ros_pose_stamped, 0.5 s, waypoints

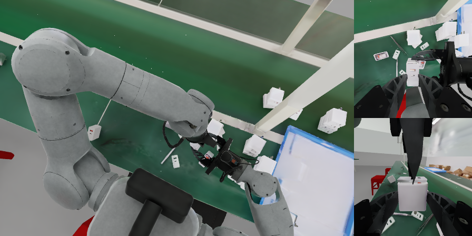R 266 -20 171, 17 98 -14, 99 -16 4, 55. L 263 -9 216, 3 -14 -99, -16 -98 13, 23. Camera 79 -28 1014, 26 14 -95, 46 -89 0
right_pose: {position: {x: 0.2663, y: -0.0198, z: 0.1710}, orientation: {x: -0.567, y: -0.497, z: -0.510, w: 0.413}}
right_gripper: {position: 0.0554}
left_pose: {position: {x: 0.2626, y: -0.0088, z: 0.2159}, orientation: {x: 0.994, y: -0.079, z: 0.021, w: 0.069}}
left_gripper: {position: 0.0225}

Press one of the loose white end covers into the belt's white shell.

right_pose: {position: {x: 0.2662, y: -0.0199, z: 0.1706}, orientation: {x: -0.567, y: -0.498, z: -0.510, w: 0.413}}
right_gripper: {position: 0.0153}
left_pose: {position: {x: 0.2632, y: -0.0094, z: 0.2098}, orientation: {x: 0.994, y: -0.079, z: 0.021, w: 0.069}}
left_gripper: {position: 0.0119}
